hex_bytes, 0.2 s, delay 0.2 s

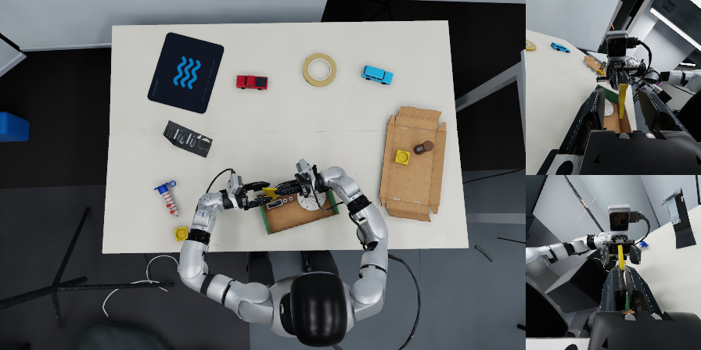R 40 1058 71, -98 -3 -21, -19 58 79, 6. L 12 1057 67, 97 -3 22, 17 -55 -82, 45. Camera 1222, 0 99 11, 100 0 0

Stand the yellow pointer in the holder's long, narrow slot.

800800800800800800FFF80280A75A800800800684
